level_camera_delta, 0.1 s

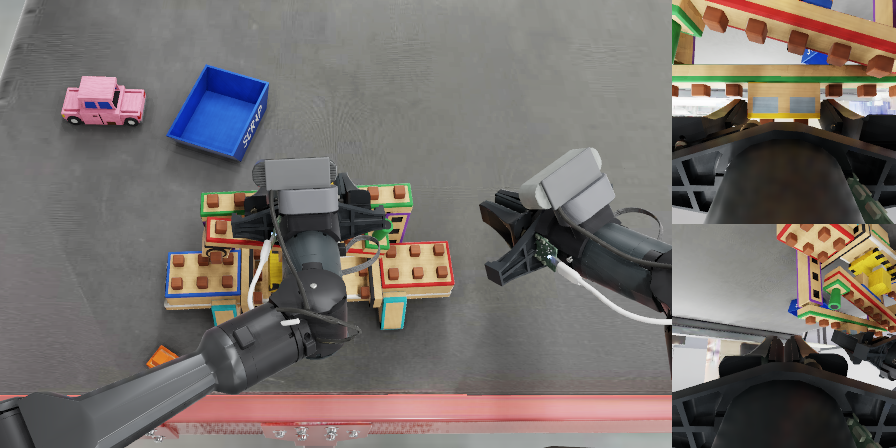R 198 597 336, -51 56 66, -79 -1 -61, 0. L -13 638 383, -6 48 88, -100 1 -7, 63. Camera 840, 3 88 47, 100 -3 0

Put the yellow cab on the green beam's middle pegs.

R500500500500500500500 L499532492490497499459
